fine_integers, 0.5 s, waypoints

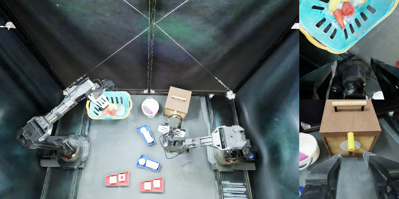R 174 -152 151, 87 -23 -44, -26 -97 1, 36. L 209 284 254, -2 2 -100, -66 -75 0, 62. Camera -222 7 1252, 43 -1 -90, 1 -100 2
17419,-15151,15139,25274,-3194,15763,3647,20947,28437,25376,-29339,10974,382,6176

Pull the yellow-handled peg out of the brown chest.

21702,-16191,13049,25076,-3042,15943,3554,20942,28442,25369,-29344,10954,405,6168
